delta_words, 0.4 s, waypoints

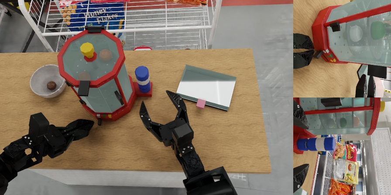R -42 763 371, -41 5 91, 91 0 41, 79. L -258 825 304, 62 54 56, 67 0 -74, 0. Camera 851, -8 90 43, 100 9 0

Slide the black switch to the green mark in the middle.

R right 38 up 22 near 40 tipaway 1 open 11 L right 0
